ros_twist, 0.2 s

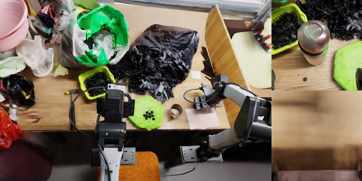R 258 -283 14, 11 1 -99, 9 -100 0, 98. L 191 207 218, 74 -4 -67, -6 -100 0, 97. Camera -110 200 854, 48 -10 -87, -4 -99 9

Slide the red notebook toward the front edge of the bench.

right_twist: {linear: {x: -0.030, y: -0.026, z: 0.001}, angular: {x: -0.03, y: 0.01, z: -0.40}}
right_gripper: {position: 0.098}
left_twist: {linear: {x: 0.000, y: 0.000, z: 0.000}, angular: {x: 0.00, y: 0.00, z: 0.00}}
left_gripper: {position: 0.098}
